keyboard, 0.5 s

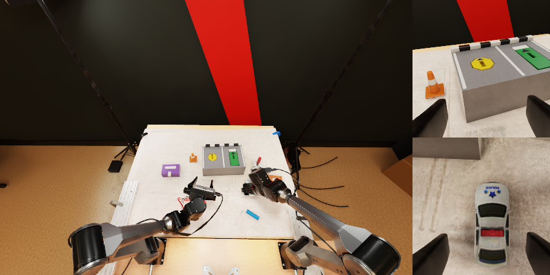R 212 812 331, -6 90 43, 99 1 11, 67. L -30 726 329, 25 24 94, 97 -1 -25, 68. Camera 876, -2 77 63, 100 3 0

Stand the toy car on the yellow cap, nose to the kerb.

R> s1
